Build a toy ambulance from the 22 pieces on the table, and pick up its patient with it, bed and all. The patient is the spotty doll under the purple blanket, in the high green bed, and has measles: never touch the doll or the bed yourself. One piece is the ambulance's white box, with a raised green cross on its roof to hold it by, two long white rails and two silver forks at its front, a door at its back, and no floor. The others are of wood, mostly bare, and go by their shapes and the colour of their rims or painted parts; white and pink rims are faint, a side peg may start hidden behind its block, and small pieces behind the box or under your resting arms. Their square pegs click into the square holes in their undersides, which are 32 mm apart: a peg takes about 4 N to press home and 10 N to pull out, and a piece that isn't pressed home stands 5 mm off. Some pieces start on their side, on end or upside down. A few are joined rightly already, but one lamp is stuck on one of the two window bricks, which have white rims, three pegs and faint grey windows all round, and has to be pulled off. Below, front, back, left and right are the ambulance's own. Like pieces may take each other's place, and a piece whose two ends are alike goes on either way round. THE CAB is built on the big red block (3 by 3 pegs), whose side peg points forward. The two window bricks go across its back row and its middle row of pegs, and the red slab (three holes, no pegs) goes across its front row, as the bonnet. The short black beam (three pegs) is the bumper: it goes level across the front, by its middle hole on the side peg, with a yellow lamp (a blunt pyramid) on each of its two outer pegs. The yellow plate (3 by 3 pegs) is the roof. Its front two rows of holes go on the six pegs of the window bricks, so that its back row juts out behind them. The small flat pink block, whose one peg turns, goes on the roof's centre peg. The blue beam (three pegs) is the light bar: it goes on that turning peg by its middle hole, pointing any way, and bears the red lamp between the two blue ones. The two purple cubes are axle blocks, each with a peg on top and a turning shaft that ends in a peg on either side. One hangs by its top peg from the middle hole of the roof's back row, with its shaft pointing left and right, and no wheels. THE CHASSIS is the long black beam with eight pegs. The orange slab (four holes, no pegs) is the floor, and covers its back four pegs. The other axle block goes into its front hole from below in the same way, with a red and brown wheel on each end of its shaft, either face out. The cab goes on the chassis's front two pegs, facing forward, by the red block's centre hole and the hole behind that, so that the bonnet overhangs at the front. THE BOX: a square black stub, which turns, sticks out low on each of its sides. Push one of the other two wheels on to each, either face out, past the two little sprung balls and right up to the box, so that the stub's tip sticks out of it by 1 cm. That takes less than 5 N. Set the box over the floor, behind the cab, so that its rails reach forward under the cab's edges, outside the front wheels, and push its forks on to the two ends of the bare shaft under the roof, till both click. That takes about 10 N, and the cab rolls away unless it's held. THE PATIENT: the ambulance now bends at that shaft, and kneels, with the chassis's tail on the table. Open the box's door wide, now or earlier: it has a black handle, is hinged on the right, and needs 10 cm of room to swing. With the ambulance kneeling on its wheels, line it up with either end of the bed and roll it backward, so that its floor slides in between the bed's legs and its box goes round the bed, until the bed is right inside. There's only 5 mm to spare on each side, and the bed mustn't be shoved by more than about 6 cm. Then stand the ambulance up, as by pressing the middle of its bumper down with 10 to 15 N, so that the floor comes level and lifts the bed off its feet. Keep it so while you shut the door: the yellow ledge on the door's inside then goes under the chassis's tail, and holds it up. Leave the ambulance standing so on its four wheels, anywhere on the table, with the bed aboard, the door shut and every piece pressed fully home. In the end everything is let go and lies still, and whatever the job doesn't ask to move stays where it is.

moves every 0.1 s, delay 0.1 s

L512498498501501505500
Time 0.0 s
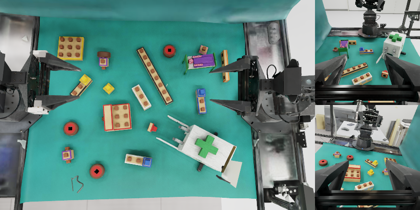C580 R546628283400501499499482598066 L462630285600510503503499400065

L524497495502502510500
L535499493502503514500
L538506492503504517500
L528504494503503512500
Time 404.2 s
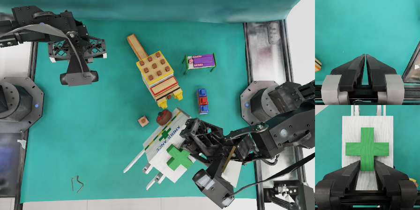C580 R530637243452587491426465558022 L454665312485599499402485484000

L500512498498503502500
L499513498
L500510498
L499507498
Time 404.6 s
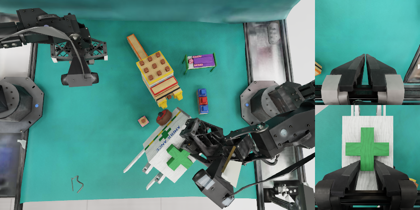C580 R530637243452587491426465558022 L454667312485599499402485486000

L499505498
L500504498
L499504498
L499504498
L500503497
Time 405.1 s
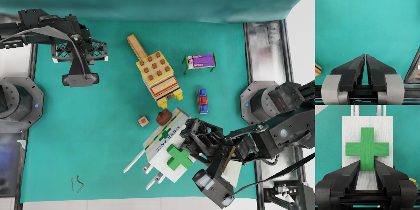C580 R530637243452587491426465558022 L454668312484599498402484486000

L500502499
hold
hold
hold
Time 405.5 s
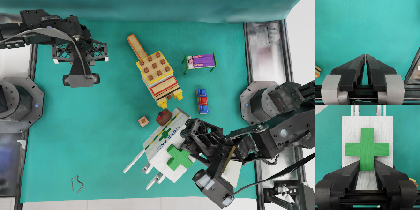C580 R530637243452587491426465558022 L454669312483599498402483486000

hold
L505486501501499498500
L510470503502497496500
L519470505502491496500
L524476505502485496500
L527485504502481497540
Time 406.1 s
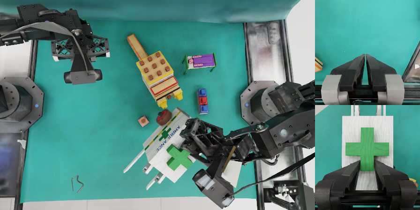C580 R530637243452587491426465558022 L457662313485599497404485477000

L527489504502479497540
L529490502502479496540
L529490501502479496524
L530490501502480496511
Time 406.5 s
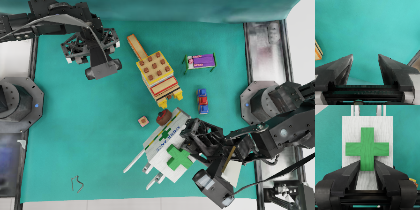C580 R530637243452587491426465558022 L464660314487599496412487455047

L530490501502480496500
L529490501502479496500
L529490500502479495500
L529490499501479496500
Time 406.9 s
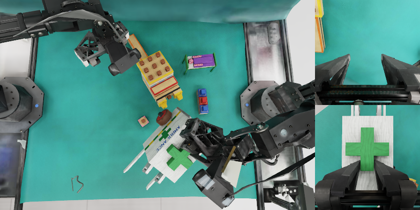C580 R530637243452587491426465558022 L473659315491599494427489433054

L529489499501480496500
L528490499501480496500
L528490498500480496500
L529490498500479496500
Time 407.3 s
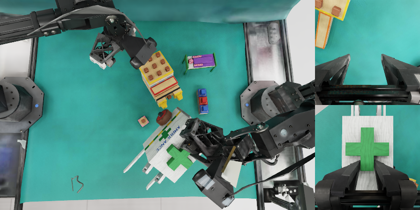C580 R530637243452587491427465558022 L482658315494600492450491414054

L528490499500479496500
L528490498500479496500
L528490498500480496500
L528490497500480496500
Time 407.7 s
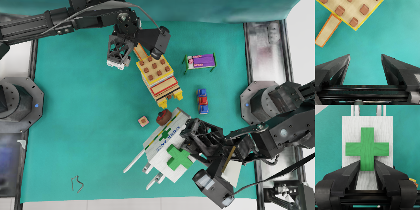C580 R530637243452587491427465558022 L490658315498600490475490404054

L527490497500479496500
L527489496499479496500
L526489496499480496500
L526489496499480496500
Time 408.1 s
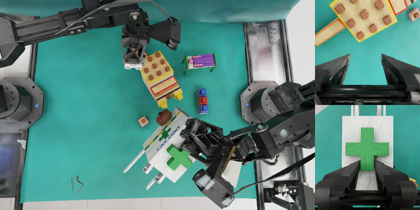C580 R530637243452587491427465558022 L498658314501599488502488401054

L526489496499479496500
L526489495499479496500
L525490495499480497500
L524490495498480497500
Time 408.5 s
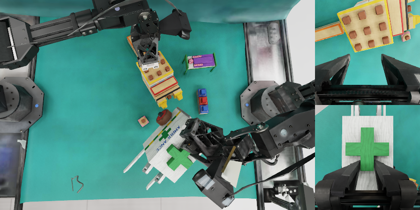C580 R530637243452587491427465558022 L505658314504599487528486405054

L523491495498480496500
L517497495499486497500
L512501495500492497500
L509503494500496497500
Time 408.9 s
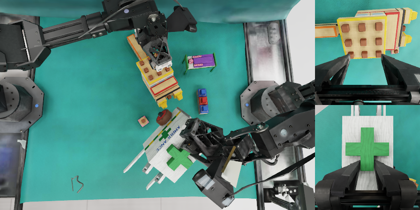C580 R530637243452587491427465558022 L510661313506599485546484413054

L507503495500497497500
L506503495501497498500
L504502496501497499500
L504500495
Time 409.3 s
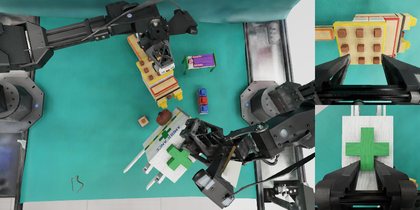C580 R530637243452587491427465558022 L512664312507599484549483414054

L503500496
L504500498
L503499497
L503496498
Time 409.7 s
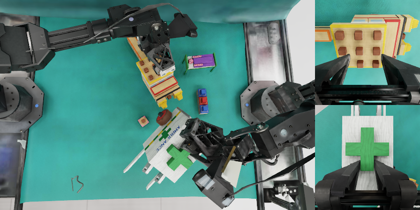C580 R530637243452587491427465558022 L512667311507599484549483415054

L502493498
L502493498
L502493498
L503492498
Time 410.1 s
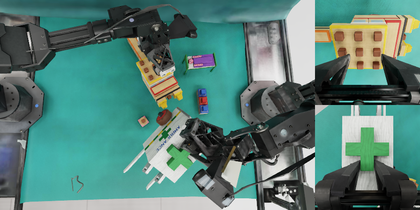C580 R530637243452587491427465558022 L512667311507599485549483415054

L501493498
L501492498
L501492500
L501492500
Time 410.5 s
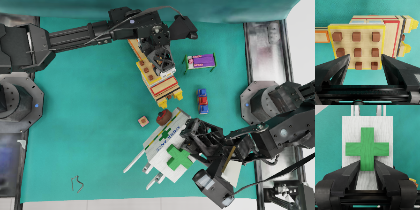C580 R530637243452587491427465558022 L513667310507599485549483415054

L500493501
L501495500
L500498500
hold
